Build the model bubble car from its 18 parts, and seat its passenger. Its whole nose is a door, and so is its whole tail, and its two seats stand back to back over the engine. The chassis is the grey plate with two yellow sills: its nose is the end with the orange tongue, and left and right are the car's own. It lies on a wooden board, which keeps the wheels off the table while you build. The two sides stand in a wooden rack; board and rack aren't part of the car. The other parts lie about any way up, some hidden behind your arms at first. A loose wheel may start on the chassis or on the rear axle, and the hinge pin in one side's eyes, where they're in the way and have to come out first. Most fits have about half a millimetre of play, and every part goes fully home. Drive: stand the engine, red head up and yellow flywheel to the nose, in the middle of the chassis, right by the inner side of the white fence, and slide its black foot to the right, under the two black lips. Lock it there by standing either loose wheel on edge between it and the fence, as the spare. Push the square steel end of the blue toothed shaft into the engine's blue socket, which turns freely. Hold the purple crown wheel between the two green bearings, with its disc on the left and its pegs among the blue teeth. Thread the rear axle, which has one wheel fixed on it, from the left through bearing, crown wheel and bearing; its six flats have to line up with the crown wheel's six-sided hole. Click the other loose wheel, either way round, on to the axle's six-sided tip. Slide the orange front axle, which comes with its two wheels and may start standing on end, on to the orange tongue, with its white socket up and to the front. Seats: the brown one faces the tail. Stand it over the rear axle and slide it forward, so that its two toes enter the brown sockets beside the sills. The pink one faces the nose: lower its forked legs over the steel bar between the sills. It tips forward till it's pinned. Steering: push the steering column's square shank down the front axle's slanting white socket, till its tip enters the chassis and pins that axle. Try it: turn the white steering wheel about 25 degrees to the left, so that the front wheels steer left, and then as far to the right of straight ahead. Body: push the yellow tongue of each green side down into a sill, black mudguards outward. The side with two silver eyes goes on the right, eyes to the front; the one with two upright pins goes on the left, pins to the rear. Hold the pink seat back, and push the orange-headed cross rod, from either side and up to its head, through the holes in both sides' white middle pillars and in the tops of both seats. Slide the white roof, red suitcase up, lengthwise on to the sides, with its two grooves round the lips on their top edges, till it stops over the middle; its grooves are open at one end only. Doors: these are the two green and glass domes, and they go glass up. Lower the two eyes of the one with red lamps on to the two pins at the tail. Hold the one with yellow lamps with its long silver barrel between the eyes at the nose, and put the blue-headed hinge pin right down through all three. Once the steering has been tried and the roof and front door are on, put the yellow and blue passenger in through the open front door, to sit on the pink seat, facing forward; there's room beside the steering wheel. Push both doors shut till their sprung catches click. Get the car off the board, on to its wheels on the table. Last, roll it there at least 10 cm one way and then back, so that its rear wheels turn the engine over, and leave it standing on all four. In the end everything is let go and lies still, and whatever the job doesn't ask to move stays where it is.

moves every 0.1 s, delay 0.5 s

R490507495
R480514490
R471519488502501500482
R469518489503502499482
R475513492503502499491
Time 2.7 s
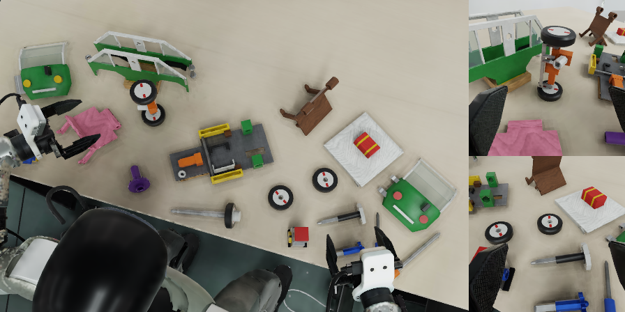C572 R547702281485537591599499517082e519689207 L427700334584516551553491416082e391694264

R479510495503503499494
R481509495504504499495
R482509495504504500500
R485507496504503500500
R487505497503502500500
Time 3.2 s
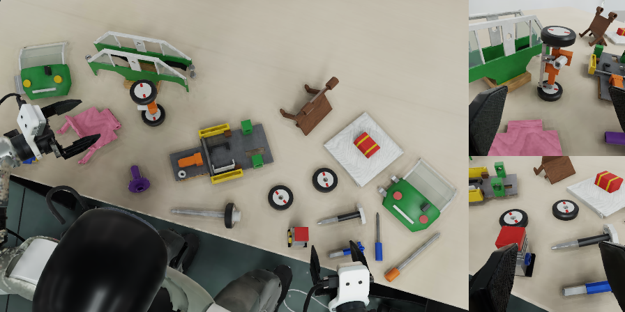C572 R538709276488536593599501512065e509692203 L427700334584516551553491416082e391694264

R489505498503503500500
R490504498503502500500
R490504498503502500500
R491504498502502501500
R491505497502503501500
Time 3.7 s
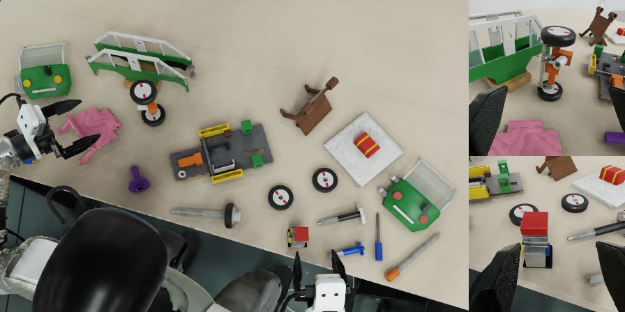C572 R532713273495531595600501505061e497693200 L427700334584516551553491416082e391694264

R492504498
R494502499
R496501500
R497501500
R497501500
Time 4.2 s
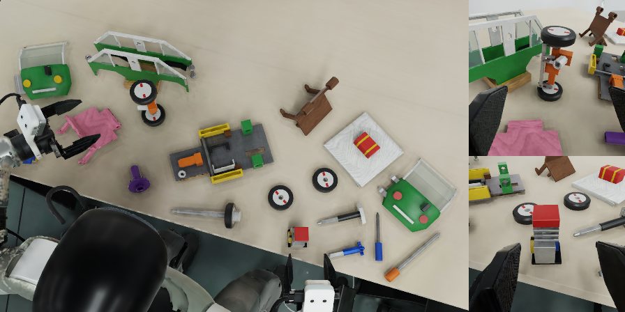C572 R529715272500527596600500500061e491694201 L427700334584516551553491416082e391694264

R496501500
R497500500
hold
hold
hold
hold
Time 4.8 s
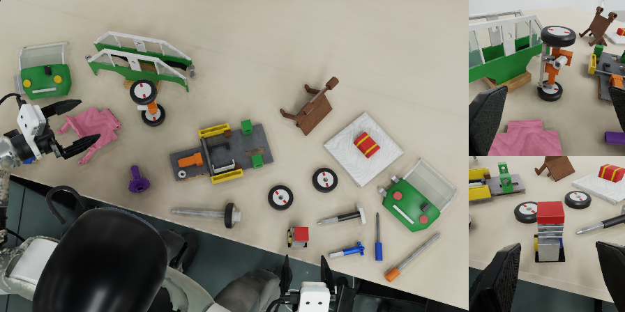C572 R528715271501526596600500499061e489694201 L427700334584516551553491416082e391694264

hold
R499503510501499499488
R498505519501499499488
R499506517501499499494
R499507513
R500506513
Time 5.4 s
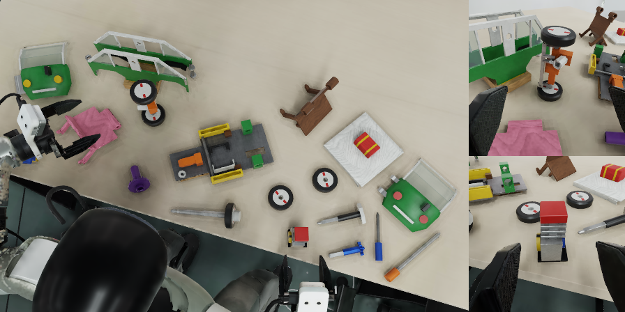C572 R527715271501526596600501499061e489694201 L427700334584516551553491416082e391694264

R499505511
R500505509
R500504509
R500504510
R500504509
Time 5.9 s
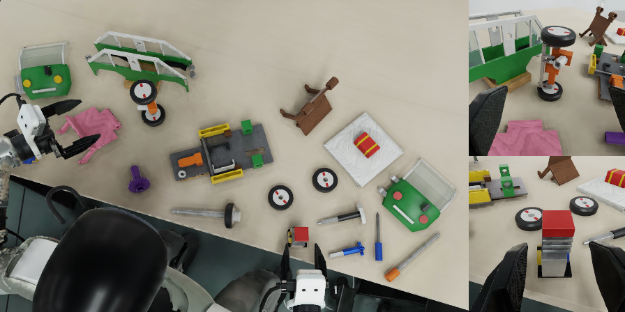C572 R527717278500524597600499500050e491697203 L427700334584516551553491416082e391694264

R500504509
R500504509
R499503507
R499502504499499500460
R500501502499499500460
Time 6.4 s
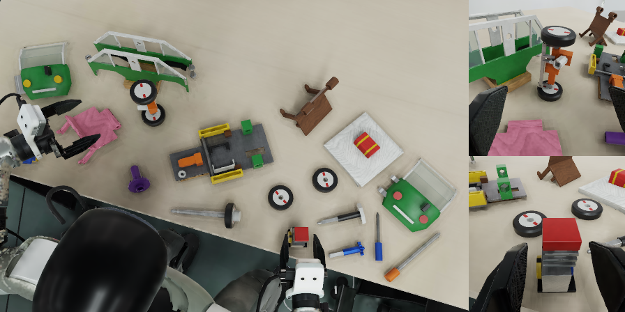C572 R527718282500525597600499500050e492699206 L427700334584516551553491416082e391694264

R500500502500499500466
R500500502500499500475
R500500502500499500475
R500500501500500500475
hold
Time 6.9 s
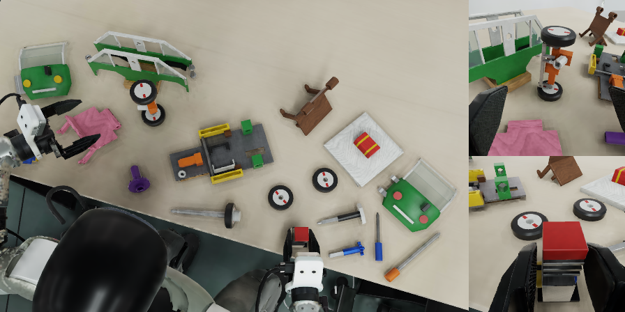C572 R527719284500525597600499500030e493700207 L427700334584516551553491416082e391694264

hold
hold
hold
R499493501
R499486500
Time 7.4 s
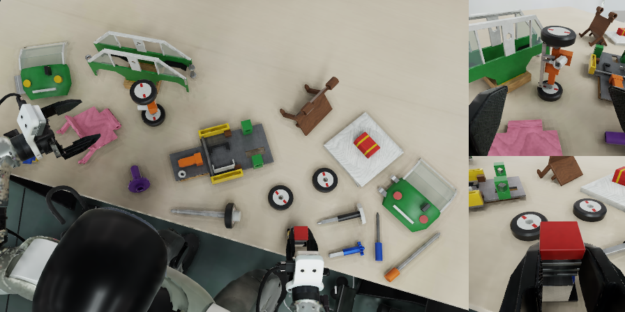C572 R527719284500526597600499500026e494700207 L427700334584516551553491416082e391694264

R500479500
R501477500
R501484500
R501491500
R502496500
R502497500
R502497500
R502496500
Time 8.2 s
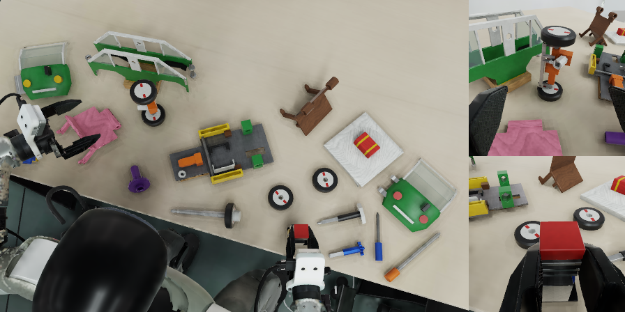C572 R526713285500526596600499501026e494699206 L427700334584516551553491416082e391694264

R501497500
R500498500
hold
hold
R494492512503498504490
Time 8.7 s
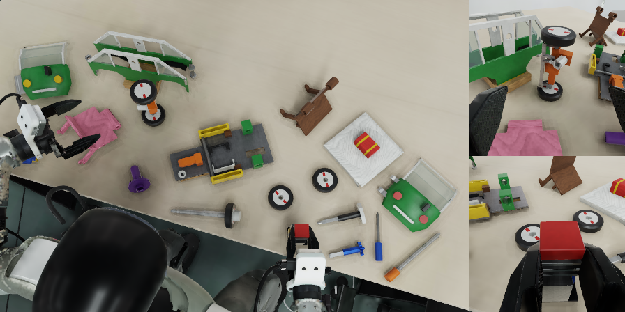C572 R526713285500526596600499500026e495699206 L427700334584516551553491416082e391694264

R487486523504497508490
R477487530503496510490
R470493529501496509490
R468497527500495507490
R467499527499495505490
R466500527498495503490
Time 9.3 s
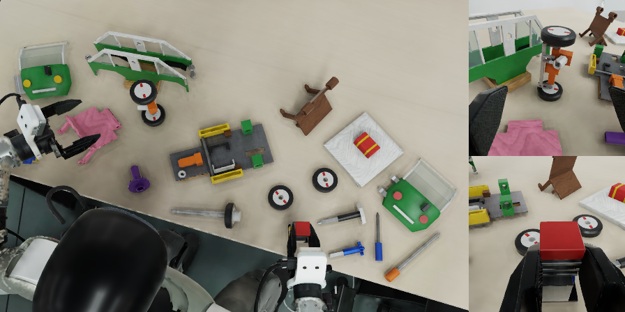C572 R526710287499524597600501501026e495700207 L427700334584516551553491416082e391694264

R466500527497495503490
R465501526497494501490
R465503526497494500490
R469503522497494500490
R471504521496494499490e507505523
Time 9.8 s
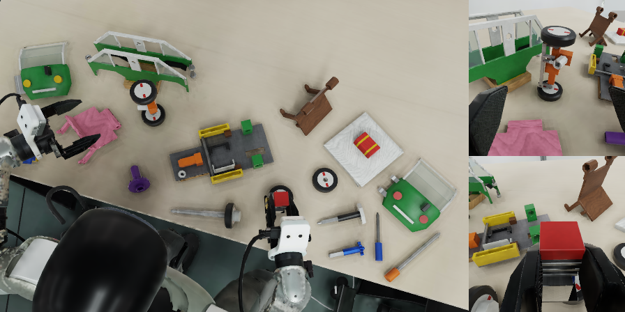C572 R514706300491520598599511507026e498704215 L427700334584516551553491416082e391694264

R475506519496495497490e508503521
R477506516496495497490
R479505513497495498490
R486504509498496498490
R489504508498497497490
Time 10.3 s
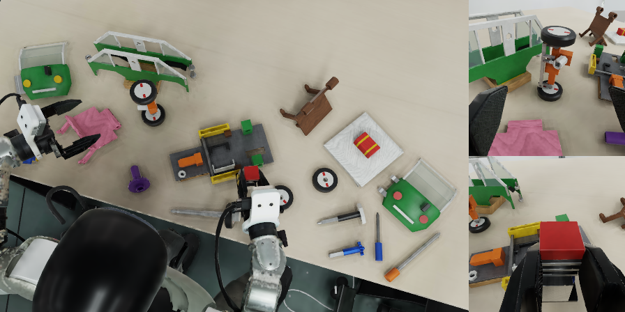C572 R501705311483522596598513514026e500708225 L427700334584516551553491416082e391694264

R490503508498497496490
R490502508499496495490
R490502507499496496490
R491502507499496496490
R492502508499497495490
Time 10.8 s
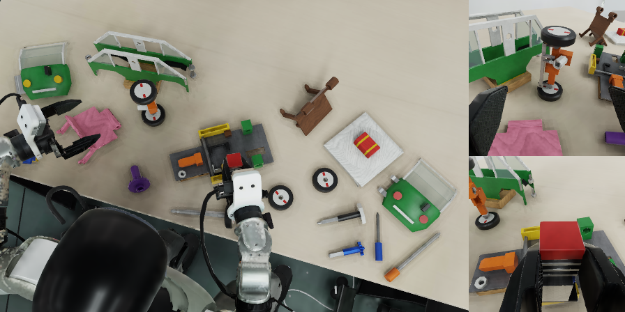C572 R494707317479527594598510519026e502709233 L427700334584516551553491416082e391694264

R492502507499497495490
R495502505499498497490
R497501503
R498500502
R498498502
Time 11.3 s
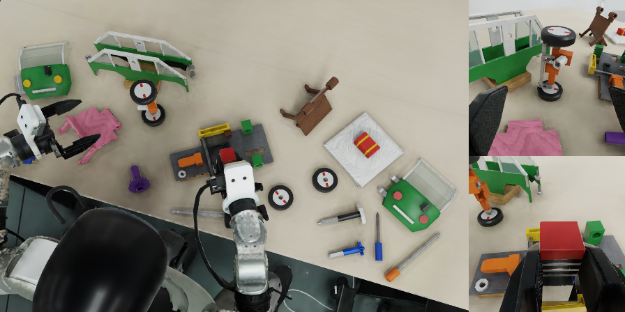C572 R491708319476530592597506524026e503709236 L427700334584516551553491416082e391694264

R498498502
R498499501
hold
hold
hold
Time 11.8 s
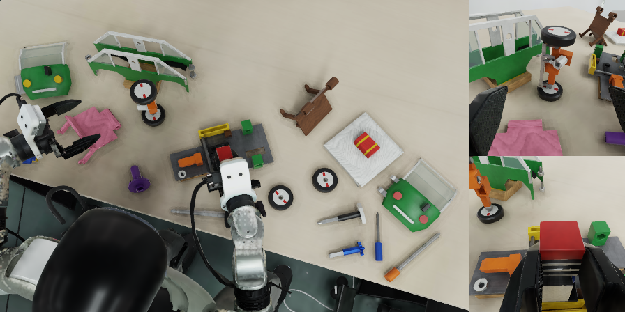C572 R490709320475532591597504525026e504709238 L427700334584516551553491416082e391694264

hold
R499499503502499499490
R498499506504499499490
R496498508505499499490
R496498509506499499490
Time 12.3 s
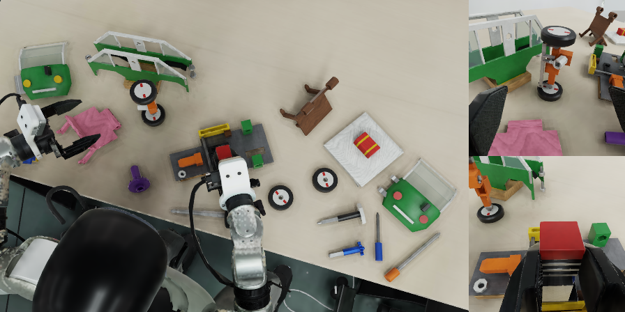C572 R489709321475532591597502526026e504709238 L427700334584516551553491416082e391694264

R498499506504499499490
R499498503
R499498501
hold
hold
hold
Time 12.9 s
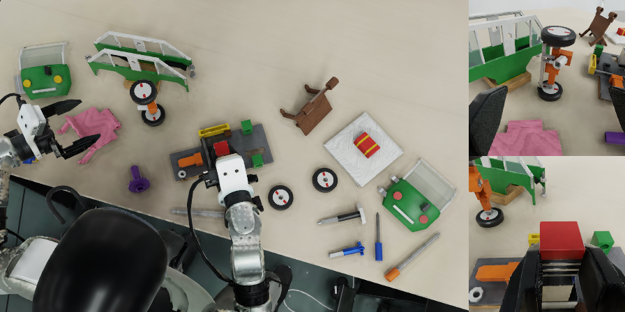C572 R488709323474528592596500527026e504709239 L427700334584516551553491416082e391694264

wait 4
R500499500
R500503500
R500506500
R500510500
R500512500
R500511499
R501510499
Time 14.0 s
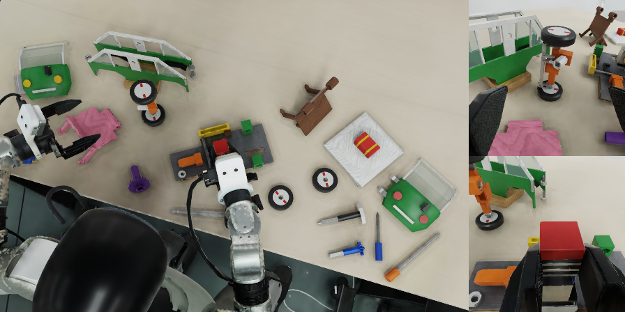C572 R488708324474526593596499527026e504709239 L427700334584516551553491416082e391694264

R500508499
R500509500
R500510499
R501509499
R500505499
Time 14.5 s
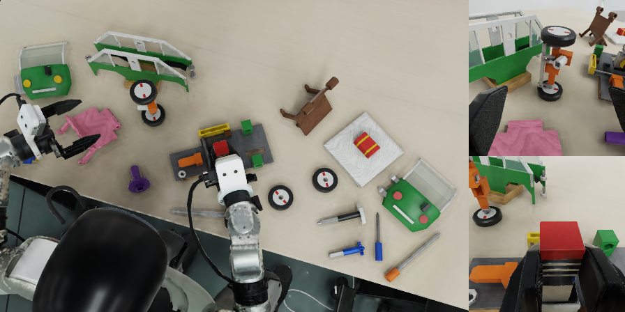C572 R488712324474526593596499527026e504709237 L427700334584516551553491416082e391694264

R500502499
R500502499
R500502499
R501502499
R501502499
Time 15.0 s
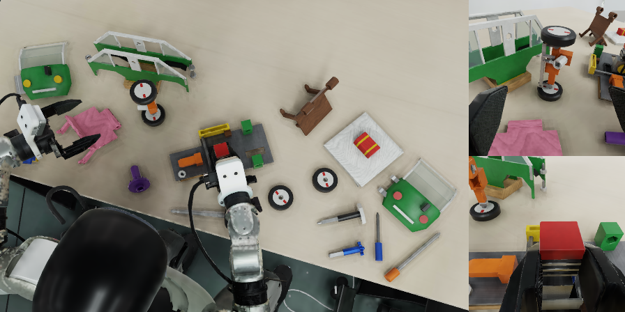C572 R488715324474526593596499527026e503709236 L427700334584516551553491416082e391694264

hold
hold
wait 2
R500500499501500500490
R501500499502501499490
R500500503
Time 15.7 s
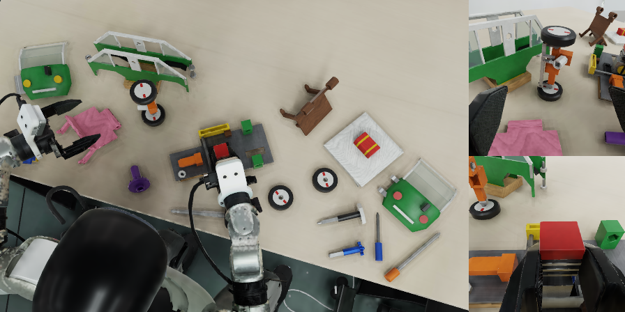C572 R488715324474526593596499527026e503709236 L427700334584516551553491416082e391694264

R498500506
R497500508
R497500508
R497500508
R497500509
R498500506
R498500503
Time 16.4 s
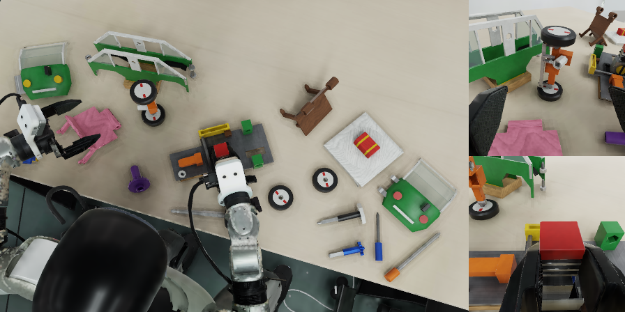C572 R488715325474525593596498527026e503709237 L427700334584516551553491416082e391694264

hold
hold
L513506496499502504500
L527513493499505507500
L528513491499506507500
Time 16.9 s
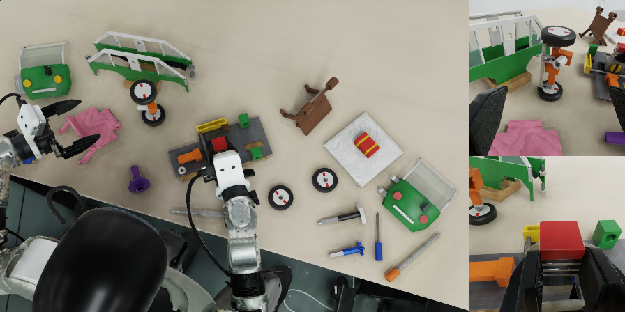C572 R487715328475525593596498527026e503709240 L427700334584516551553491416082e392694264

L530515491499506507486
L533516490499505508486
L538518489498506508492
L526512491499504506500
L526513491499504506489
L530515491499505506489
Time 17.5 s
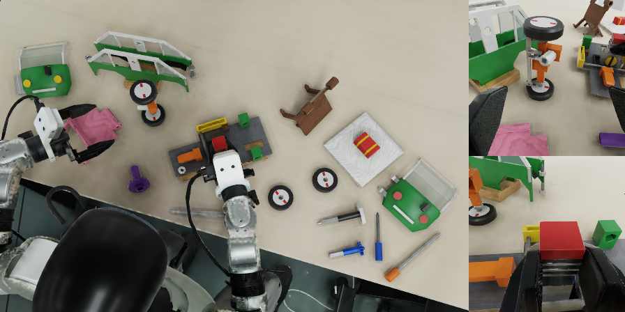C572 R487715328475525593596498527026e503709240 L434703332585522547550493414079e392695264

L537518489498506507494
L526513491498504506500
L524513490499504506500
L525513491499504506500
L527513491499505506500
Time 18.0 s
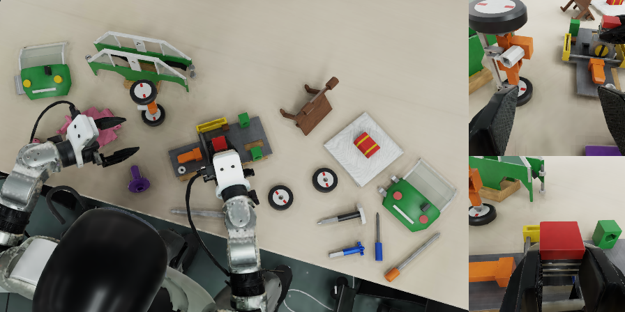C572 R487715328475525594596498526026e503709240 L447709328585531542545497411061e394696266

L523512491499504505500
L514509493499503504500
L512506495499503503500
L512505496500503503500
L512505496500502503500
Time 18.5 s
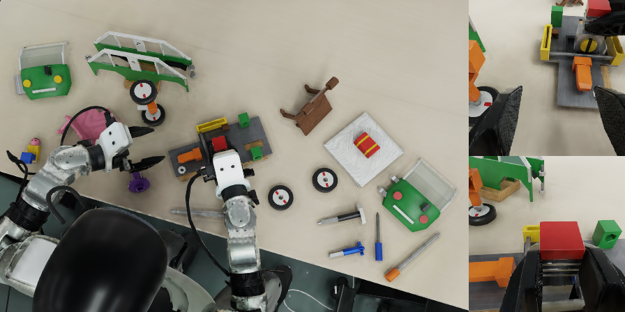C572 R487715328475525594596498526026e502709240 L459714325585539536539499408058e396698270

L510505496500502503500
L510503496500502502500
L509503496500502502500
L510503496500502502500
L508502497500502502500
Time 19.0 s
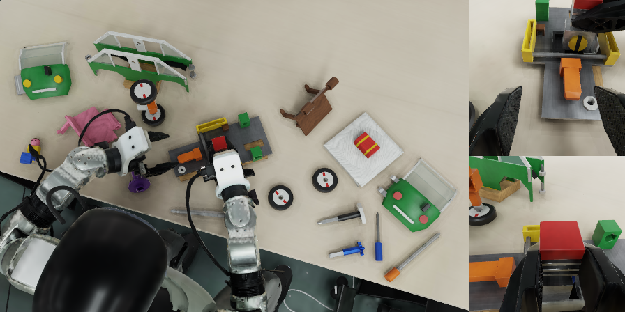C572 R487715328475525594596498526026e502709240 L465718323584544532536499407058e399700273

L506501498
L504500498
L503499499
L503499499
L503498500
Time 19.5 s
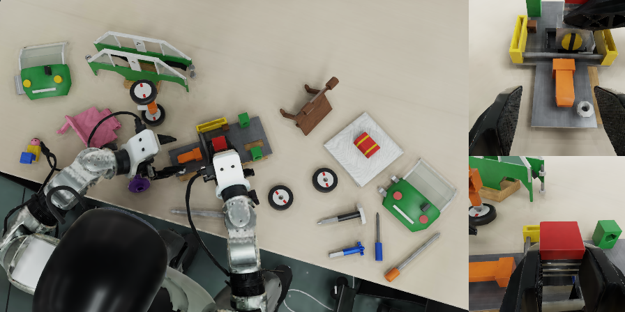C572 R487715328475525594596498526026e502709240 L468720322583547530534500406058e401700275

L502499500
hold
hold
hold
L507504501500500501474
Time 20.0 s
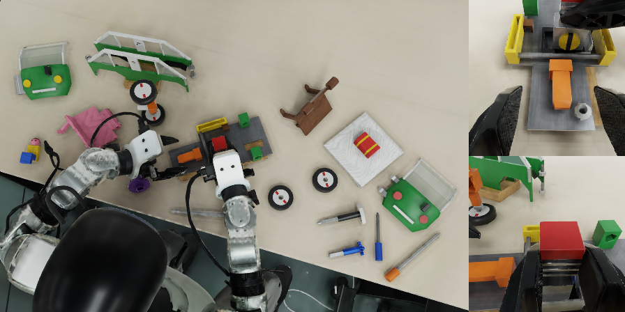C572 R487715328475525594596498526026e502709240 L469720322583548529533500406058e401701276

L513507502500501501474
L514510502499500502486
L510512502
L508510502
L507509503
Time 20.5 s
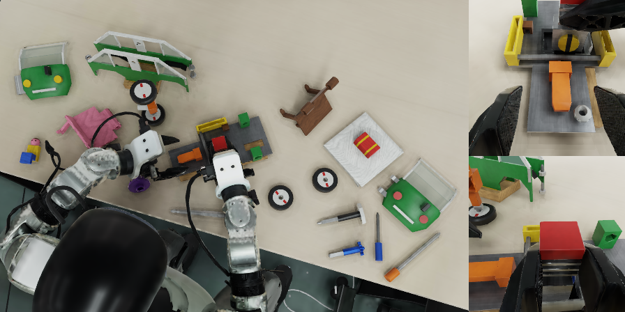C572 R487715328475525594596498526026e502709240 L470720322583548529533500406052e402701276

L504506503
L504505503
L505504503
L507505503
L506505503
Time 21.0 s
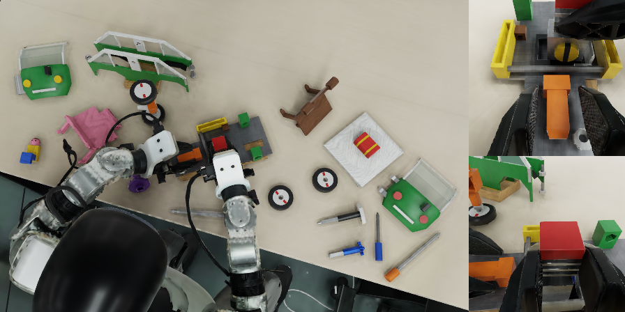C572 R487715328475525594596498526026e502709240 L475723322582549528532500405033e406703279

L503504502500500501467
L501502501500500501467
L500501499500501500479
L500501499500501500479
L500501499500501500479
